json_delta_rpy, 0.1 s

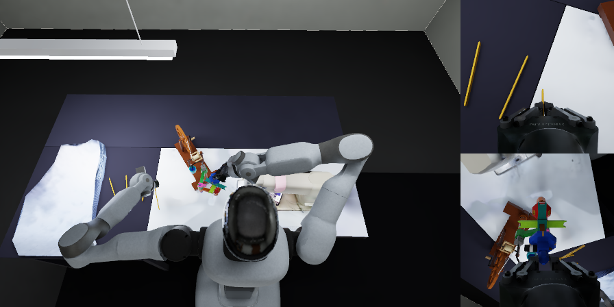R 334 122 350, 25 48 -84, -90 43 -2, 19. L 384 482 82, 35 10 -93, 33 -94 2, 3. Camera -170 42 1427, 50 1 -87, 1 -100 0

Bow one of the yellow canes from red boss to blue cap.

{"right": {"grip": 0.00}, "left": {"position": {"x": -0.4, "y": -4.0, "z": 25.0}, "rotation": {"roll": -0.5, "pitch": -2.0, "yaw": 0.2}, "grip": 0.00}}
